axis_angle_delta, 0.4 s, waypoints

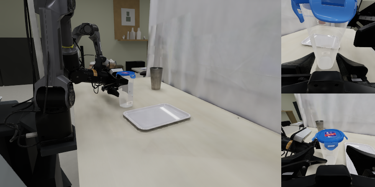R 255 -52 143, 89 37 -26, 38 -92 0, 98. L 288 -13 66, 29 -90 -32, -95 -30 -1, 65. Camera 48 -833 323, 36 88 -29, 93 -38 0

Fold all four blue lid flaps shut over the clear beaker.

right position: -2.6 -1.9 -3.3; rotation: -0.30 0.68 0.67 7.5; gripper: 9.9
left position: -0.8 2.5 0.4; rotation: 0.91 0.42 0.03 1.3; gripper: 9.1
